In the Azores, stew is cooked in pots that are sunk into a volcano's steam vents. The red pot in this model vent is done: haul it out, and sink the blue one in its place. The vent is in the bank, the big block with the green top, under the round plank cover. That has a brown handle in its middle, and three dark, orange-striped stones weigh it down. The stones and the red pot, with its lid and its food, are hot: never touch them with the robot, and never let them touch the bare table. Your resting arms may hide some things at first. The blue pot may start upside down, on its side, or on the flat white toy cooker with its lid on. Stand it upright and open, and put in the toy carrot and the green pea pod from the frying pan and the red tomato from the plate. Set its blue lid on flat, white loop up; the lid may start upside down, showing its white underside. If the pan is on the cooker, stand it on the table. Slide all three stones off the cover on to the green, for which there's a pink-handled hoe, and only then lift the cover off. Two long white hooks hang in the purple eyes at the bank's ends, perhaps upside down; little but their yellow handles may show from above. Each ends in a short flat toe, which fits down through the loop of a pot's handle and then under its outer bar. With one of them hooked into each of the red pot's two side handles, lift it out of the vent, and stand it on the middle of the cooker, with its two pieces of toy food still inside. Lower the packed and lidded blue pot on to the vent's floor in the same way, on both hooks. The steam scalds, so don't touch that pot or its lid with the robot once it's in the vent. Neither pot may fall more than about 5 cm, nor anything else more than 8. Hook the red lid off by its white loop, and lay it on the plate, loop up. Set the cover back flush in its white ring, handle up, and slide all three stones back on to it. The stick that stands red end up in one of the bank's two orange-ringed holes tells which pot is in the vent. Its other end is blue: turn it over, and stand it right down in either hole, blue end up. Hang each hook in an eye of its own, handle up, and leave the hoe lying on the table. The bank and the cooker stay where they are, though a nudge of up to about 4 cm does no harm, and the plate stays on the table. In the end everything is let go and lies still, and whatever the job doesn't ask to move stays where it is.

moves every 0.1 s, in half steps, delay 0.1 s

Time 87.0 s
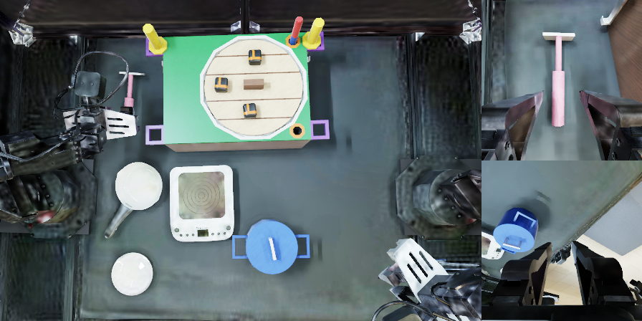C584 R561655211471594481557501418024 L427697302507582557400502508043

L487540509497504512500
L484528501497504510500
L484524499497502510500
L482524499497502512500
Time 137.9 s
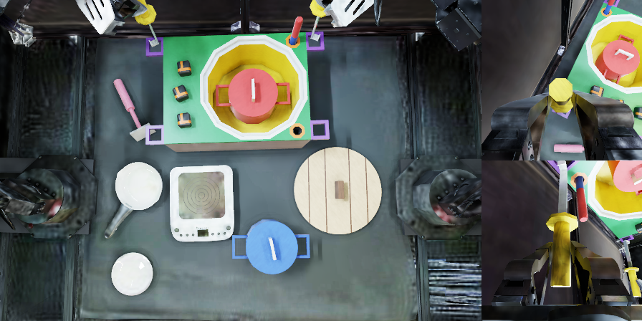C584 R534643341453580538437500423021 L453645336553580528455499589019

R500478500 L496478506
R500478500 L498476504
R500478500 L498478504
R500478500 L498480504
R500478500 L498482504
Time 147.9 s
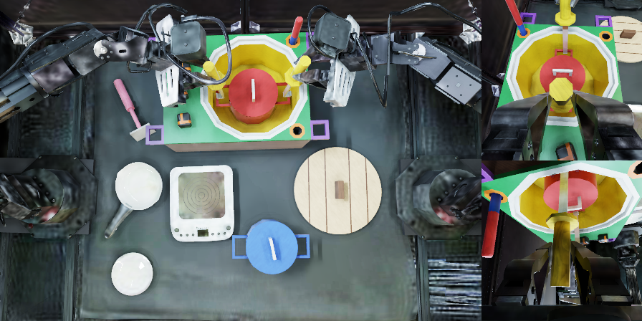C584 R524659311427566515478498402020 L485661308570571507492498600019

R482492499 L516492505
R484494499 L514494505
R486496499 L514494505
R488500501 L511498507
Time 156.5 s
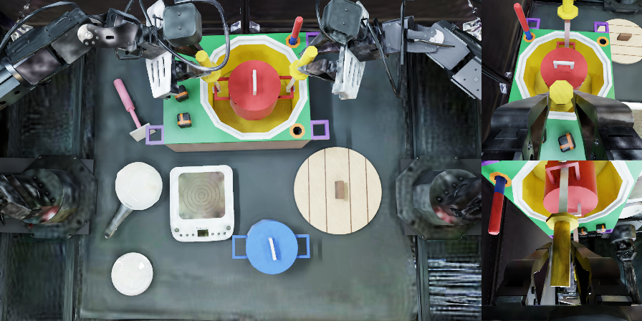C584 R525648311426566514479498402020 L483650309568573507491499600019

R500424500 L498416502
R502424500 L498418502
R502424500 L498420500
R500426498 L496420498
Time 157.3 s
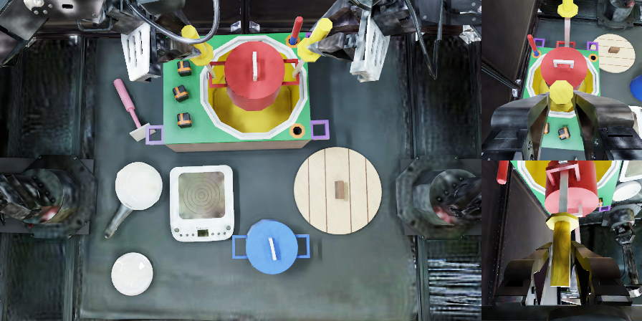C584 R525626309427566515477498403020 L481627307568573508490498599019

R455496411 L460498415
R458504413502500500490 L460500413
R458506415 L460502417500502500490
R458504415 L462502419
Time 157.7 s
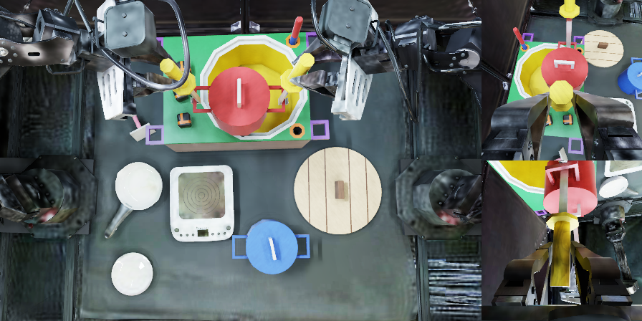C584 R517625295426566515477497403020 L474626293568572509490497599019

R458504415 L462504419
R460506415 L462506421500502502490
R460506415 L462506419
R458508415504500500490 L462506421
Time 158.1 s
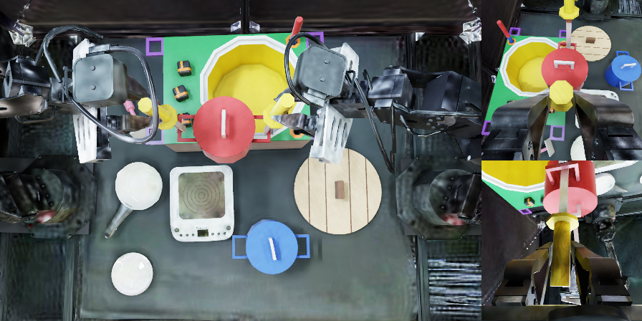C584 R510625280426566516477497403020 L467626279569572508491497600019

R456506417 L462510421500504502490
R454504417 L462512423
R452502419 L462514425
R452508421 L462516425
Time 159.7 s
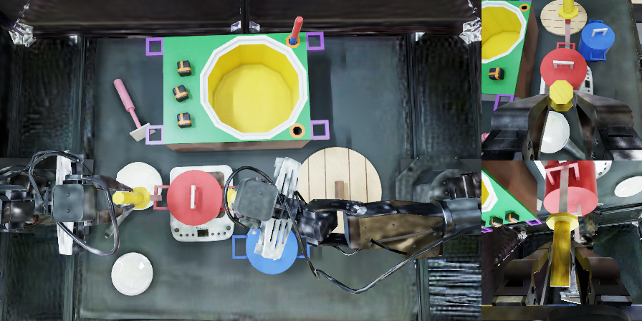C584 R494648249426565518474497403020 L451649248569572506493498600019

R500510496 L506508500
R500510494 L506508500
R500510494 L506508500
R500510494 L506508500
R500510496 L506508500
R500510494 L506508500
R500506496 L506508500
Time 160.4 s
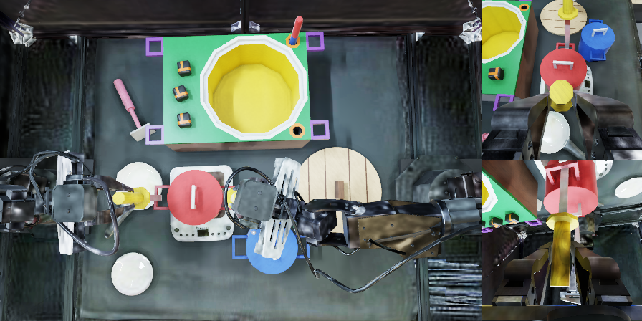C584 R494648249426565518475498403020 L451649248569572506494498600019

R500504496 L504508500
L502506500
hold
hold
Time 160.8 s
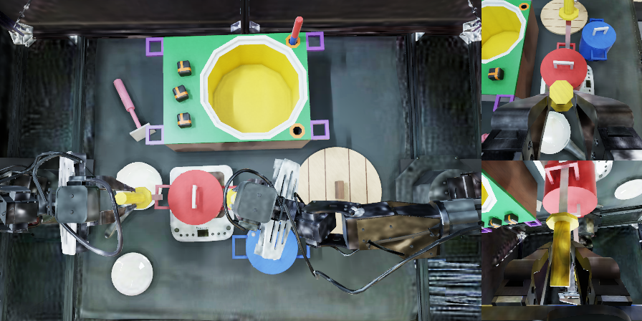C584 R494649249426565518475499403020 L451650248569572506494497600019

hold
R502516500 L502522496500502502490
R502534498 L501540492500502506490
R502536498 L500542494
R502532498 L500536496
R502528500 L500530500
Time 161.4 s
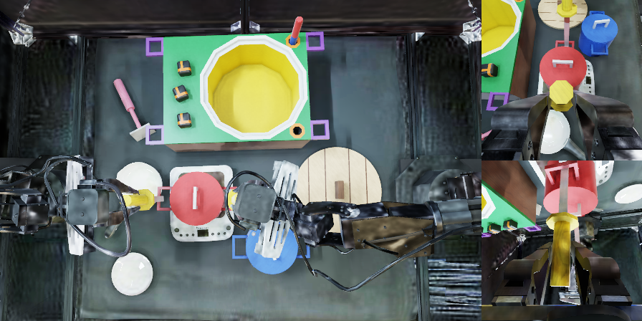C584 R495654249426565518475498403020 L451655247567574506495497600019

R500528500 L500528502
R498526500 L502528500
R498526500 L502528502
R498520502 L504520502
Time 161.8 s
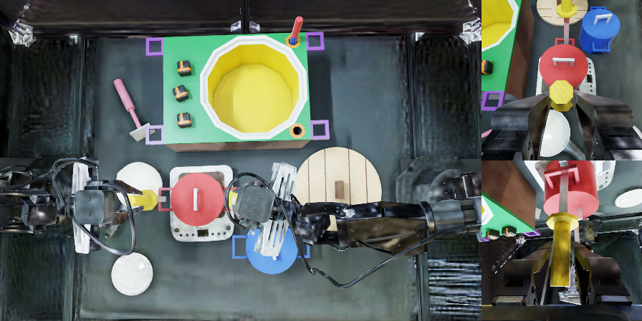C584 R494658248426565518475498403020 L451659247567574506495497600019

R496512502 L502514502
R498508502 L502506504
R500504502 L500504504
L500504502
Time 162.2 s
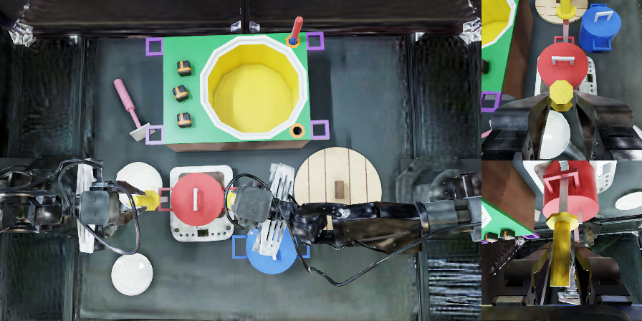C584 R494660248426565518476499403020 L452662247567574505495497600019

hold
hold
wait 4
R498498502 L512500503500498496490
R494498502 L524498504499498492490
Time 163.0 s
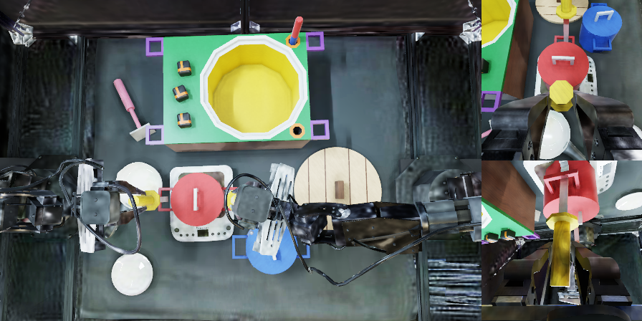C584 R494661248426565518476499403020 L452662247567574506495497600019

R494500502 L530500504
R496496502 L529500506
R496494502 L518496505
R496492502 L512490501
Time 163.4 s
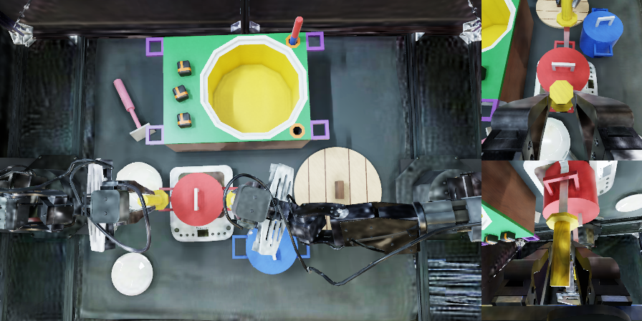C584 R494661248427566518476499403020 L456664247568573506494497600019

R496492502 L508478501
R496492500 L506470502
R496492500 L506464502
R496492500 L504462502
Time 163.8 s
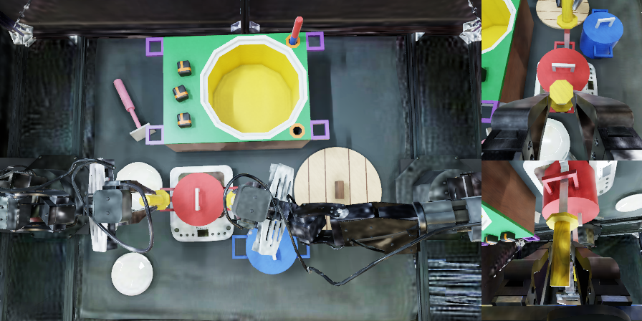C584 R494662248427566518475499403020 L457662247568573506494498600019

R496492500 L502458502
R496492500 L500456502
R488492501 L496454500
R480496501 L494452500
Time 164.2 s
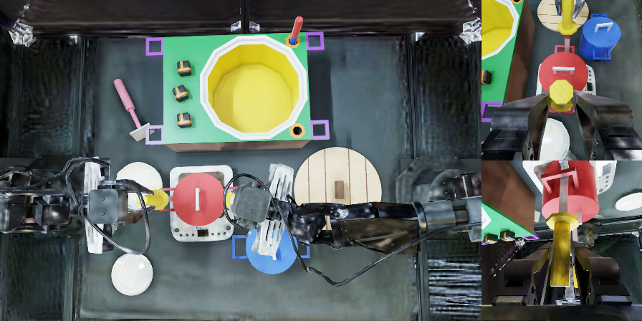C584 R493661248427566518476499403020 L457658248568573506494498600019

R474500502 L488448501
R472500504 L486444499
R482500505 L490458499
R492498507 L496472496
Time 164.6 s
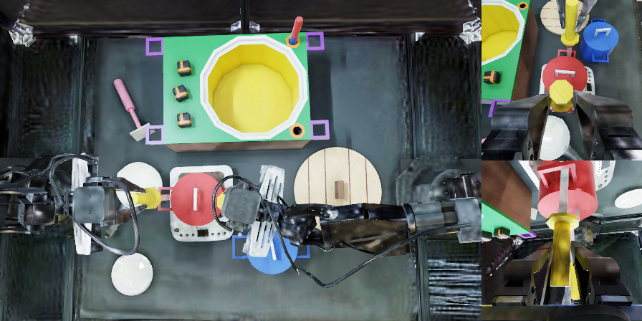C584 R489661248426565517476499403020 L455651248568573507492498600019

R498490506 L500482496
R498486506 L502486496
R500478506 L502486496
R500472506 L502486496
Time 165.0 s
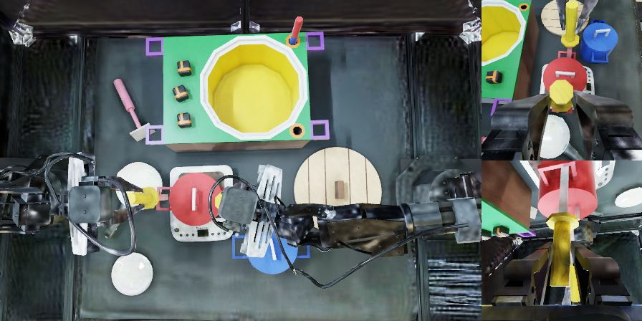C584 R489660248427566517476499403020 L454651248568573507492498600019

R502466506 L502486496
R504460506 L502486496
R506454506 L502486496
R510452505 L502486496
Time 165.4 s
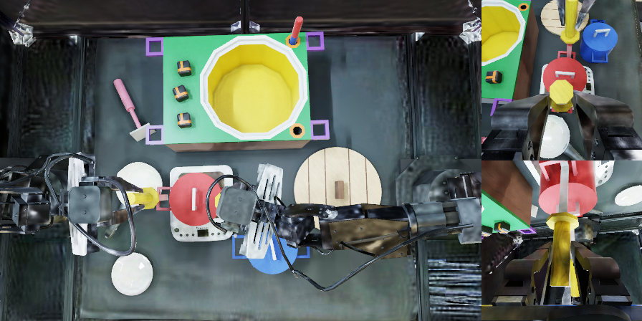C584 R489656248427567517476499403020 L454651248568573507493498600019

R514448505 L502486496
R516444505 L502486496
R512458505 L502486496
R506472504 L502488498
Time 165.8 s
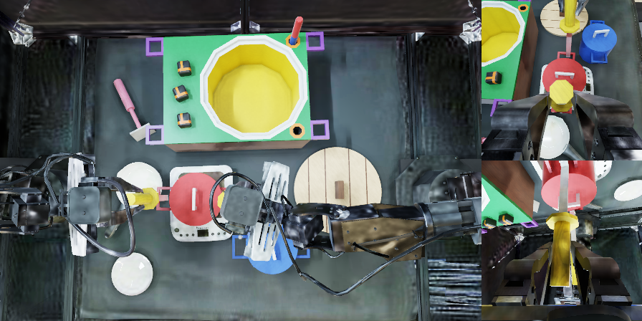C584 R491650248427566518476499403020 L455650248568573507493498600019

R502484504 L500494500
R502484504
R502486504
R504486504
R502486504
R502488504
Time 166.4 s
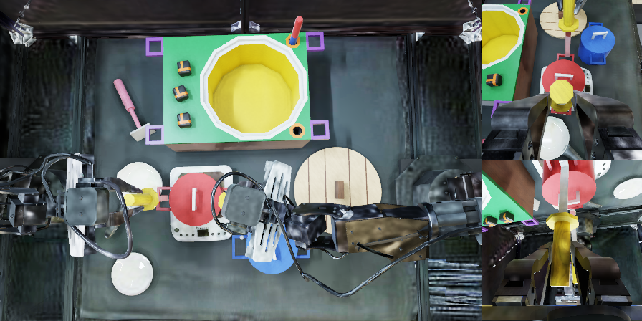C584 R491649248427566518476499403020 L455649248569572506494498600019

R502488504
R502488504
R502488504
R502488504
R502488504
R502490504
R502492504
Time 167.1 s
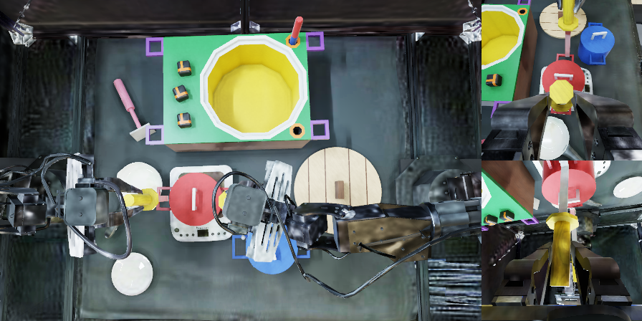C584 R491648248427566517476499403020 L455649248569572506494498600019

hold
hold
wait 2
R500484500 L500484500
R500468500 L498468500
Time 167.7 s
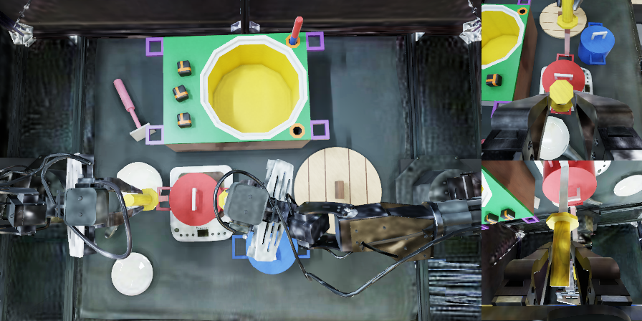C584 R492647248427566518476499403020 L455648248569572506494498600019

R502442500 L498442500
R502424500 L498428498
R544450473 L538456471
R584484444 L578492442
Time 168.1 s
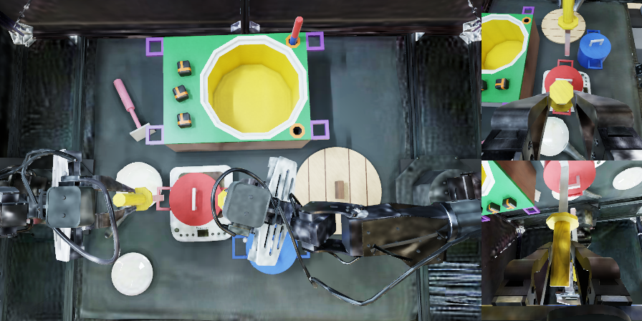C584 R493638249427565518475499403020 L455639248570572507493498600019

R612512418 L607518420
R620528409502494496490 L612520414
R620532417504496496490 L614520418
R621534421504498496490 L612518418
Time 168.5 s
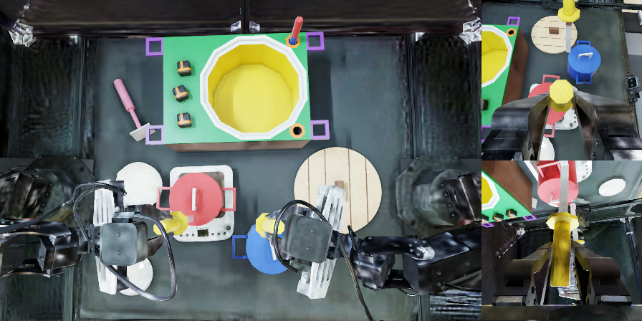C584 R508636238426565517475497403020 L470640237569573507493498600019

R617538423506498496490 L608522420
R613542426506496496490 L605524422
R577560452508496495490 L568540447
R540578477508498495490 L534554471
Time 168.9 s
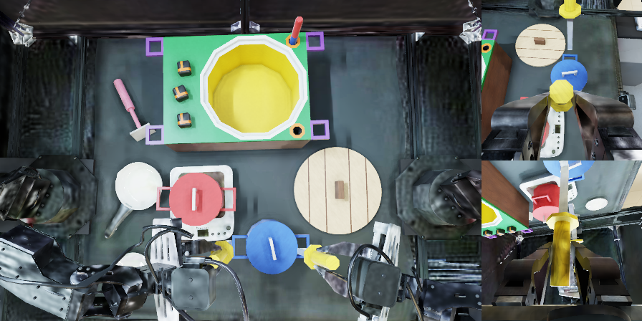C584 R531641223426565515476495403020 L491646223568573507493497600019

R512578497508502497490 L509552489
R504568500506500498490 L498550496
R502550496506498496490 L494530498
R500534496506498496490 L494516498
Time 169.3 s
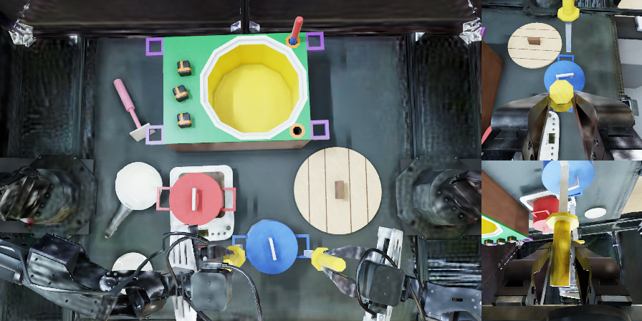C584 R534650222425565516475495403020 L494654221569572507493497600019

R500524498508500495490 L494506498
R500522500506500496490 L494504498
R500520498506500496490 L494504496
R500520498506500496490 L494504498
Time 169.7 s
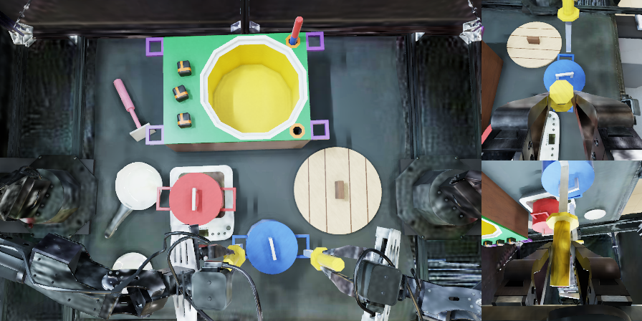C584 R534651222425565516476496403020 L495655221569572507494497600019

R500522498506500496490 L494504498
R500522498506500496490 L494504498
R500520498506500496490 L492502499
R500520498506498496490 L492502499
R500520498506498496490 L494504498
R502520500506500496490 L492502499
R502520500506500496490 L492502499
R502520500506500496490 L494500498
R502520500506500496490 L494500498
R502520500506500496490 L494504498
R502520500506500496490 L492502499
R502520500506500496490 L492502499
R502520500506500496490 L494502498
R502520500506500496490 L494500498
R502520500506500496490 L492502499
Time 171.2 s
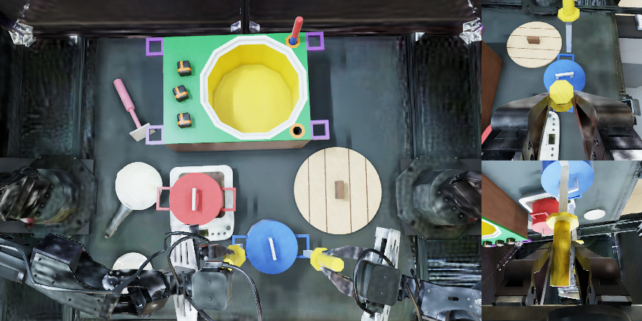C584 R534651222425565516476496403020 L495655221569572507494497600019

R500514498 L492502499
R500508498 L494504498
R500506498 L494500498
L494500498
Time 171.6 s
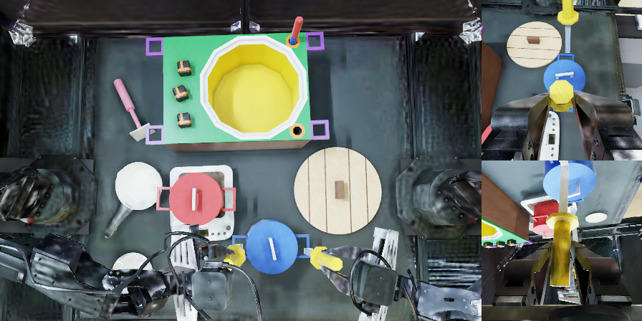C584 R534653222426565517476498403020 L495655221569572507494497600018

L492502499
R500510498 L490504497500500502490
R500516500 L490504497
R500518500 L486506495500500504490
R500518500 L485506493
R500516502 L485506493498500504490
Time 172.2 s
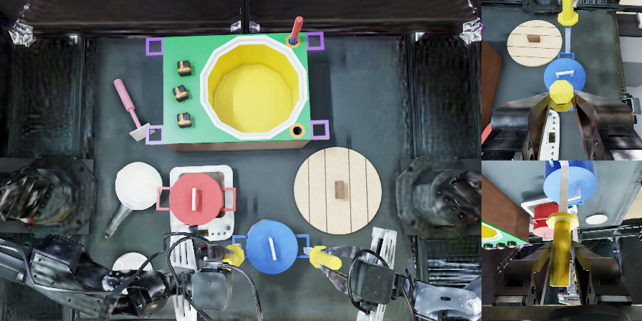C584 R534655222426566517476498403020 L494656221568573507493497600018

R500516502 L490510495
R498516500 L492514499
R496516500 L492518497
R492516501 L494520498
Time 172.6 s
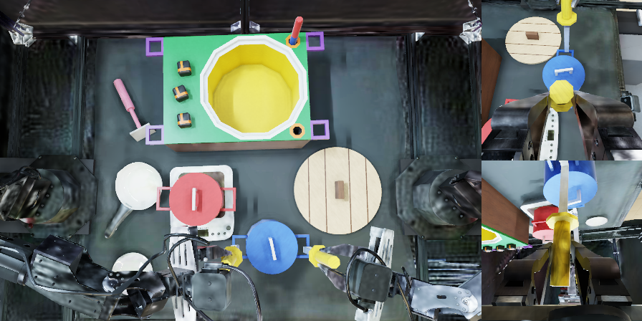C584 R534657222426566517476498403020 L493657220568573507493497600018

R488512503 L494520498
R486510503 L496520498
R484506507 L500516500
R482504507 L504514500
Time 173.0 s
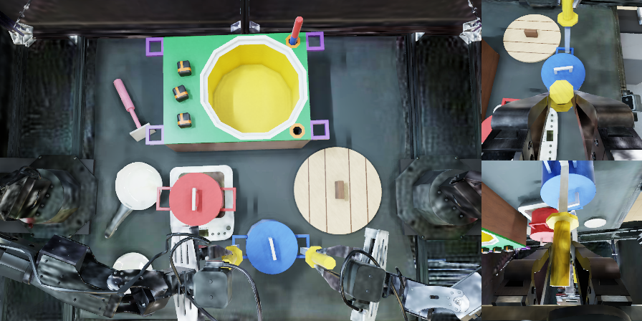C584 R532660221426566516477498403020 L494660220567574506494497600018

R484500505 L504510502
R486498503 L508506501
R488494501 L512500503
R490494501 L512496505
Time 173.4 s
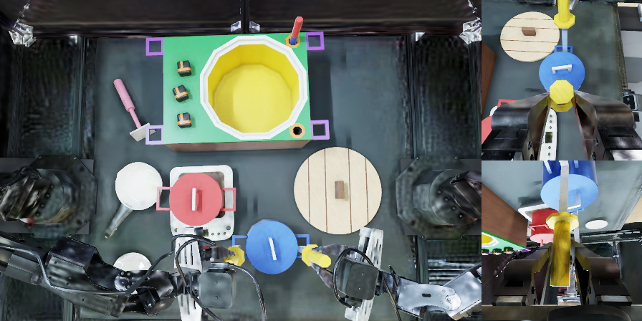C584 R531661222427566517477499403020 L495662219567574506494497600018

R492498503 L508494505
R494504502 L504496506
R496504504 L502494504
R500512504 L502498504
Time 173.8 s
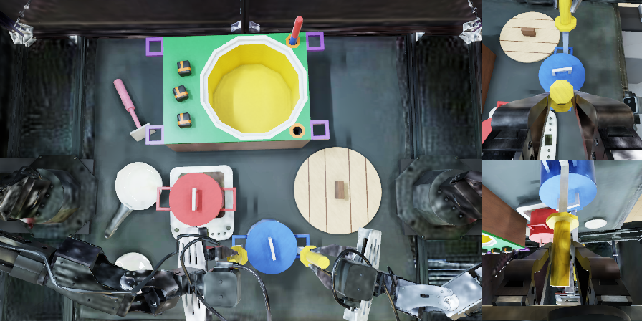C584 R530661221426566516477498403020 L496663219567574506494497600018

R500514506 L500502504
R502516504 L498504506
R502516504 L496510506
R502518504 L492516507
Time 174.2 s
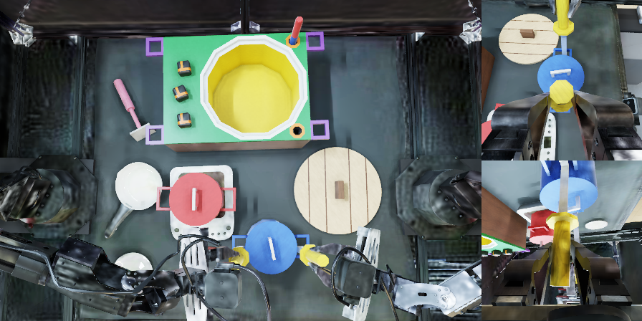C584 R531663221426565517476498403020 L497663219567574506495497600018

R502518504 L490518507
R502516502 L490518507
R502516502 L490518505
R502516502 L492518505
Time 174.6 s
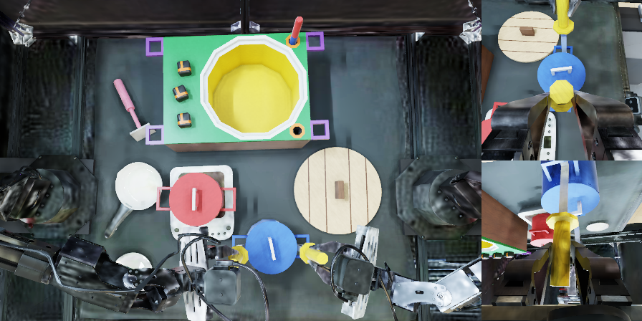C584 R531666222426565517476498403020 L496666219567574506494497600018

R502510500 L492518505
R500504500 L490520503
L490516503
L492510503
